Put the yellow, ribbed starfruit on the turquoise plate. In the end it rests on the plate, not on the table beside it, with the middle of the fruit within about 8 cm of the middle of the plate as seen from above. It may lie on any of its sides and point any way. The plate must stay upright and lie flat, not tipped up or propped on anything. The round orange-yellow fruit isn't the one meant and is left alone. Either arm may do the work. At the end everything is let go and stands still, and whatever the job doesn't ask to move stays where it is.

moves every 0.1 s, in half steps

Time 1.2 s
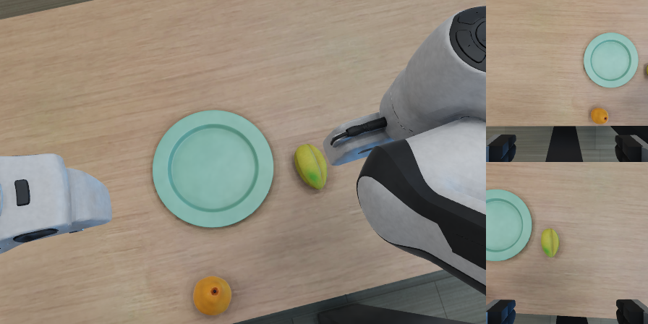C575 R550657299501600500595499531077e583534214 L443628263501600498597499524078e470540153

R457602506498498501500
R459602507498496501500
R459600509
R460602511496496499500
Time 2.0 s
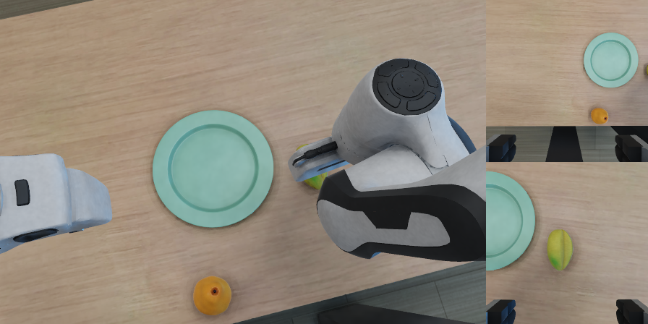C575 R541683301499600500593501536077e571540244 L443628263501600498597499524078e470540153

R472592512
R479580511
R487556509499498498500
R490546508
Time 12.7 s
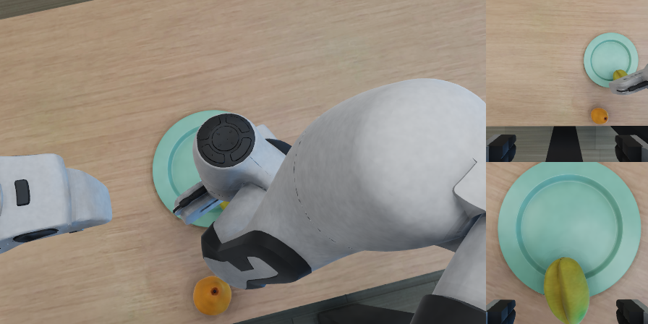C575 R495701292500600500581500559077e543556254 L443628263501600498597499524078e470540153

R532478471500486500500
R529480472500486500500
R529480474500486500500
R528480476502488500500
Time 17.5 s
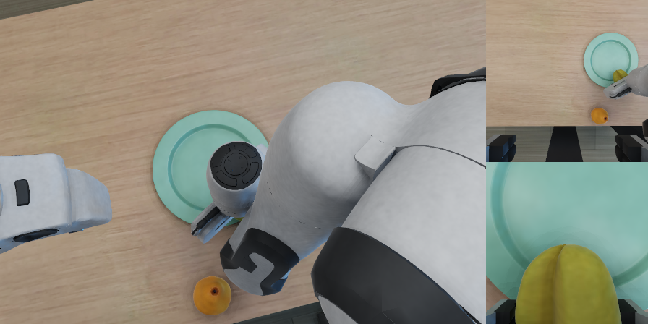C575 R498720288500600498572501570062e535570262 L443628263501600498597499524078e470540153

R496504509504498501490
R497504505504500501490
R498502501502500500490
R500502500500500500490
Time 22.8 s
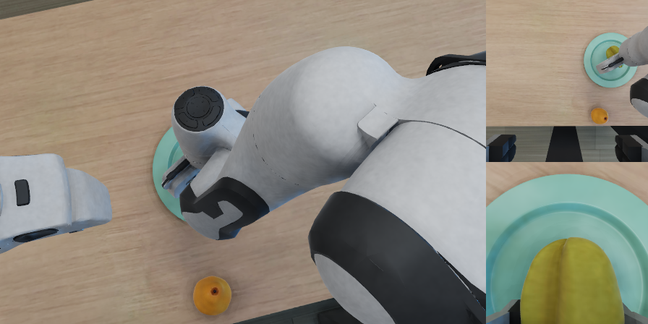C575 R485718308500600499572501570051e536575268 L443628263501600498597499524078e470540153

R503528497
R500534498
R500540502
R497538503
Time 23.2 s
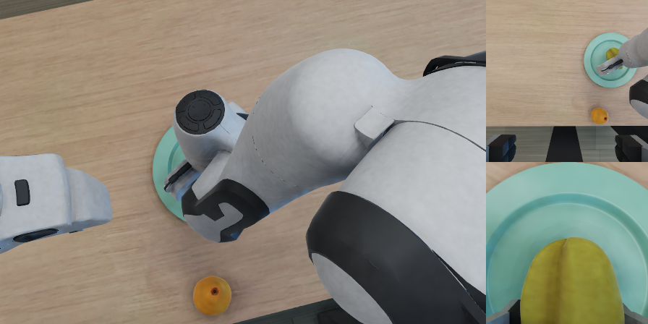C575 R486720306501600498572501570051e535576268 L443628263501600498597499524078e470540153

R494532507
R491526510
R489522512
R488520514505500503527
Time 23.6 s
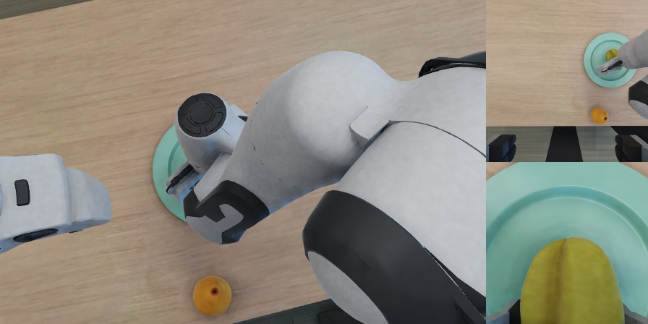C575 R486722306500600498572501570056e535577268 L443628263501600498597499524078e470540153

R489520512503500503527
R492516508502500500517
R495512505
R497504503
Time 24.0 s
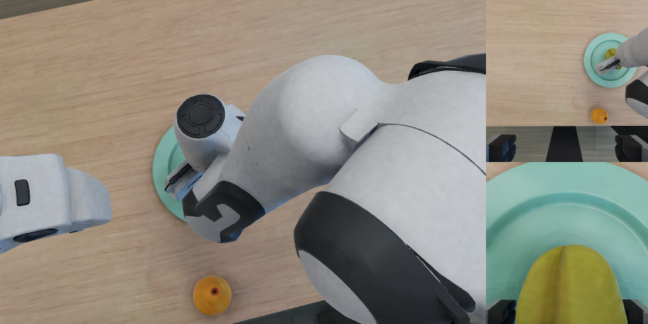C575 R485723308500600500571500570077e534579268 L443628263501600498597499524078e470540153

hold
R503504497
R503504497
R504484499
R508466502
R508426502
R508388500
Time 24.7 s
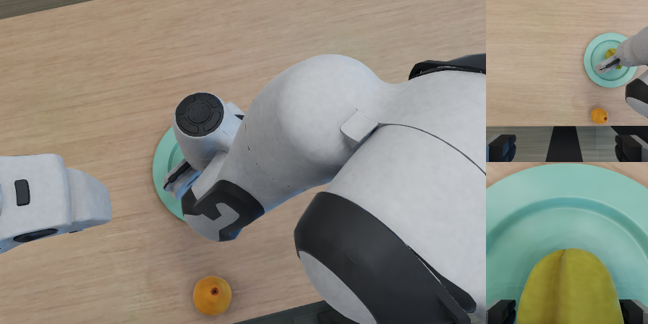C575 R484722309500600500571500570077e534578268 L443628263501600498597499524078e470540153

R509346498
R513318491
R519352482
R526398478
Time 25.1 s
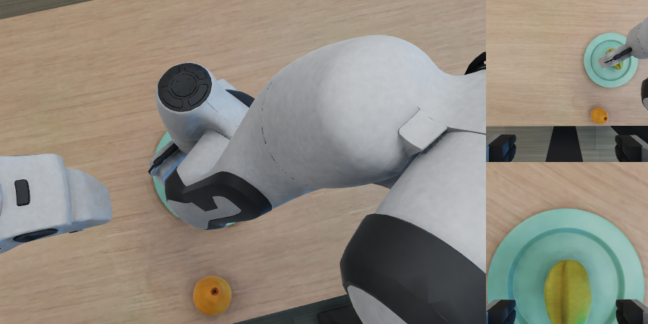C575 R482703311500600501572499569077e539566263 L443628263501600498597499524078e470540153

R531446475
R528478476
R523490483
R513490491
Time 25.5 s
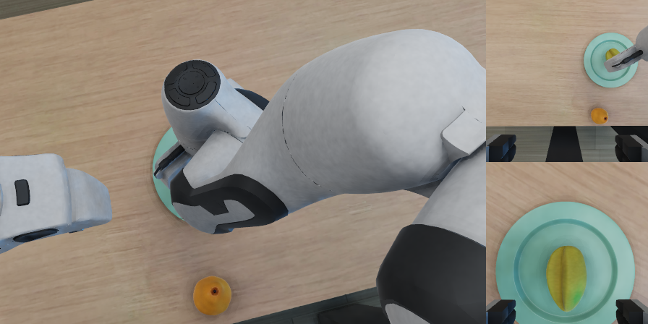C575 R485699308501600499572500570077e543562261 L443628263501600498597499524078e470540153

R502488499
R496488501
R496492501
R496496501
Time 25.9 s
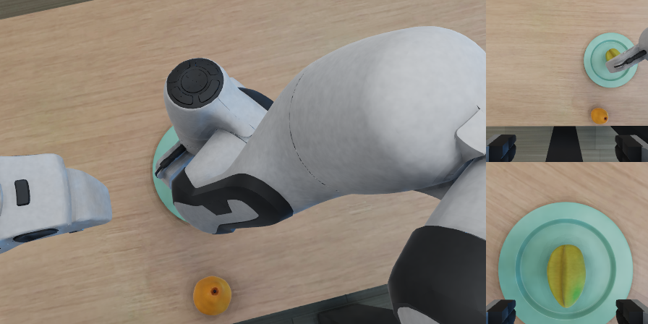C575 R486698308500600499571500570077e544561261 L443628263501600498597499524078e470540153

hold
hold
hold
hold
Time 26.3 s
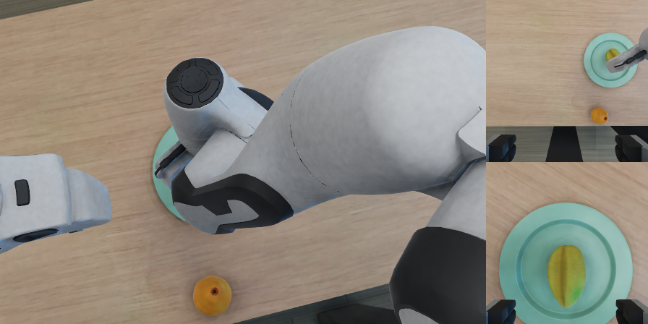C575 R485697308500600500571501570077e544560260 L443628263501600498597499524078e470540153

hold
hold
hold
hold
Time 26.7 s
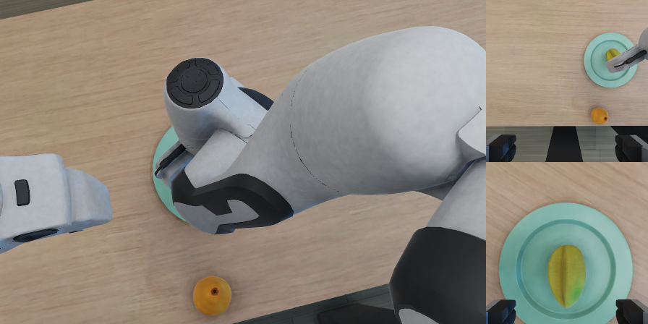C575 R485697308500600500571501570077e544560260 L443628263501600498597499524078e470540153

hold
hold
hold
hold
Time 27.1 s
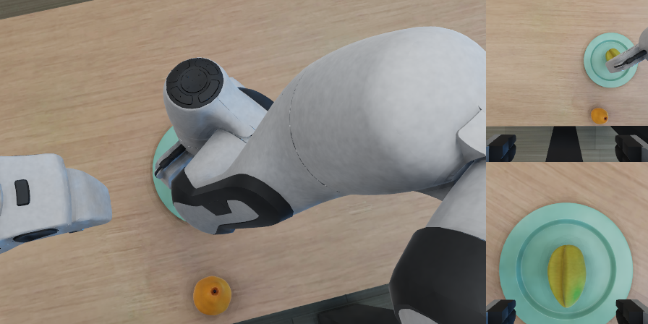C575 R485697308500600500571501570077e544560260 L443628263501600498597499524078e470540153

done
